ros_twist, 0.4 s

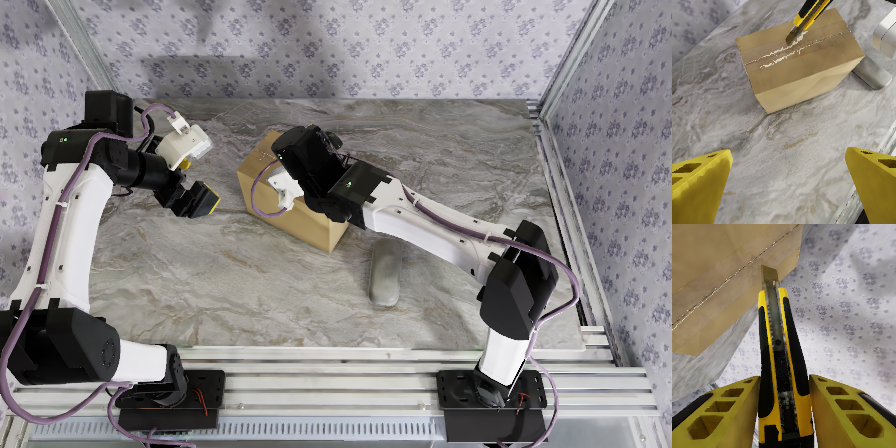R 379 23 281, 89 7 -45, 33 57 75, 38. L 307 236 269, 39 -48 -79, -76 -65 1, 92. Camera -164 -9 923, 51 0 -86, 0 -100 0

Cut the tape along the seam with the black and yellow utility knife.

right_twist: {linear: {x: 0.001, y: 0.001, z: 0.000}, angular: {x: 0.01, y: 0.02, z: 0.01}}
right_gripper: {position: 0.024}
left_twist: {linear: {x: 0.000, y: 0.000, z: 0.000}, angular: {x: 0.00, y: 0.00, z: 0.00}}
left_gripper: {position: 0.093}
